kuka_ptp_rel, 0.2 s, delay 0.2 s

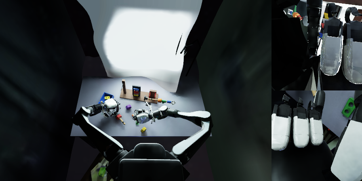R joints -33 -72 59 -90 42 -68, 351 53 92, 30 22 -93, 55 -83 -2, 56, tips 41 117 75, 45 35 81, 22 79 11, 36 77 -2, 48 77 -19. L joints 69 -60 86 31 -64 19, 363 250 25, -40 -49 -77, 75 -66 3, 24, tips 20 -98 80, 21 -47 81, 16 -73 18, 32 -72 8, 49 -71 -4. Camera -127 50 1248, 51 3 -86, 6 -100 0

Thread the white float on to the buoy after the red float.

R: PTP_REL {A1 -0.58, A2 0.09, A3 0.66, A4 0.02, A5 -0.13, A6 1.53}
R: GRIP(64.0)
L: GRIP(10.1)
